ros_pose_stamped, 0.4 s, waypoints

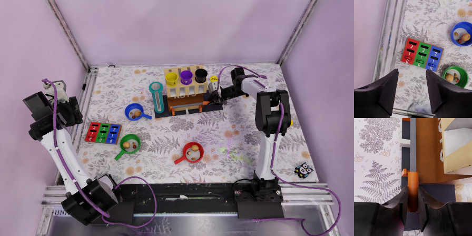R 431 -128 78, 1 87 -50, 96 13 24, 17. L 247 435 261, 75 14 -65, 19 -98 0, 46. Camera -180 15 967, 50 2 -86, 0 -100 -2
right_pose: {position: {x: 0.4305, y: -0.1277, z: 0.0783}, orientation: {x: -0.525, y: -0.688, z: -0.402, w: 0.298}}
right_gripper: {position: 0.0169}
left_pose: {position: {x: 0.2473, y: 0.4347, z: 0.2609}, orientation: {x: -0.905, y: -0.085, z: -0.416, w: 0.038}}
left_gripper: {position: 0.0458}

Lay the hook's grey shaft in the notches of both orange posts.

right_pose: {position: {x: 0.4273, y: -0.1285, z: 0.0790}, orientation: {x: -0.526, y: -0.688, z: -0.398, w: 0.302}}
right_gripper: {position: 0.0000}
left_pose: {position: {x: 0.2472, y: 0.4346, z: 0.2611}, orientation: {x: -0.904, y: -0.085, z: -0.417, w: 0.038}}
left_gripper: {position: 0.0461}
